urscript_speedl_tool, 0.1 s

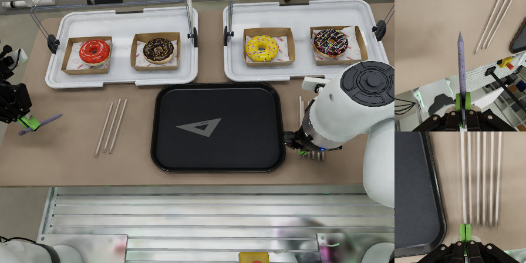R 212 670 268, 2 99 14, 99 0 -15, 3. L -433 587 314, 50 73 -46, 86 -47 20, 9. Camera 712, -6 90 43, 100 7 0

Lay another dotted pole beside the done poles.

speedl(in_tool([-0.003, -0.001, 0.042, 0.00, 0.00, 0.00]), a=5) # right
rq_move(254) # right
speedl(in_tool([0.000, 0.000, 0.000, 0.00, 0.00, 0.00]), a=5) # left
rq_move(255) # left
